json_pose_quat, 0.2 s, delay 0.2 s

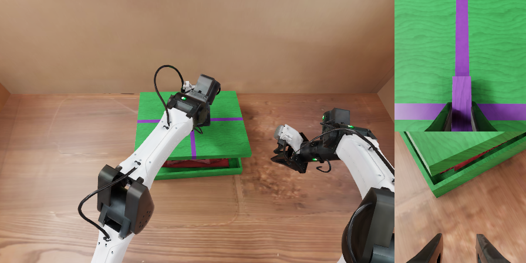R 404 -242 128, 29 60 -75, 89 -45 -1, 26. L 541 22 148, 57 9 -82, 7 -100 -6, 14. Camera 62 5 783, 55 0 -83, -1 -100 0
{"right": {"position": [0.404, -0.242, 0.128], "rotation": [0.190, -0.798, -0.488, -0.300], "gripper": 0.026}, "left": {"position": [0.541, 0.022, 0.148], "rotation": [0.038, -0.953, -0.024, -0.300], "gripper": 0.014}}

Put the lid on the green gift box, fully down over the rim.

{"right": {"position": [0.405, -0.242, 0.128], "rotation": [0.190, -0.797, -0.488, -0.301], "gripper": 0.027}, "left": {"position": [0.541, 0.022, 0.134], "rotation": [0.038, -0.953, -0.024, -0.299], "gripper": 0.000}}
